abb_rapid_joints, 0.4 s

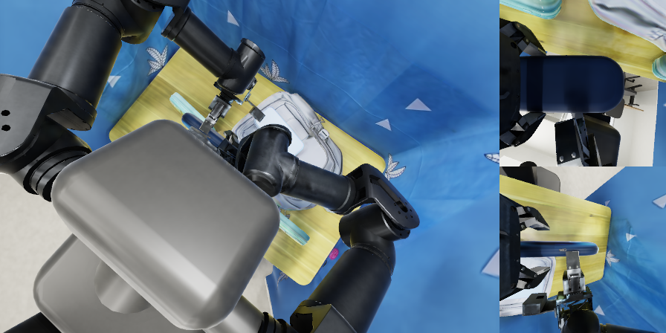R joints -55 -16 84 -131 -89 73 -50, 192 120 246, 20 55 -81, 97 -2 23, 76. L joints -80 30 -124 -94 47 66 -97, 195 193 212, -96 -5 -26, -24 -29 93, 105. Camera 138 -40 893, 10 8 -99, 64 -77 0
T_ROB_R: MoveAbsJ [-55.4,-16.2,83.6,-131.3,-89.0,72.7,-49.8], vmax, fine, tool0;
T_ROB_R: g_MoveTo 76.4;
T_ROB_L: MoveAbsJ [-79.7,30.5,-123.8,-93.6,46.9,66.2,-97.0], vmax, fine, tool0;
T_ROB_L: g_MoveTo 104.8;

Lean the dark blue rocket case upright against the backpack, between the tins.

T_ROB_R: MoveAbsJ [-56.3,-14.0,88.6,-126.9,-80.7,69.0,-43.7], vmax, fine, tool0;
T_ROB_R: g_MoveTo 71.9;
T_ROB_L: MoveAbsJ [-82.1,28.9,-127.1,-93.0,51.7,64.1,-94.3], vmax, fine, tool0;
T_ROB_L: g_MoveTo 84.0;
